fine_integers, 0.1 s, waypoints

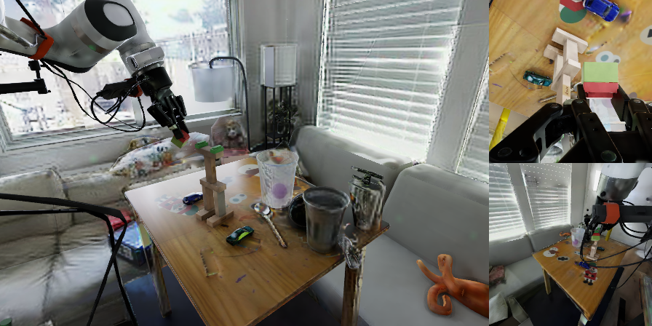R 478 158 222, 20 -34 -92, 85 52 0, 31. Camera 127 -451 416, 63 67 -39, 72 -70 -4
47805,15837,22202,13601,24188,-2810,3146

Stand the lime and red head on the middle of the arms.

48468,11161,27065,14867,20300,-5530,1
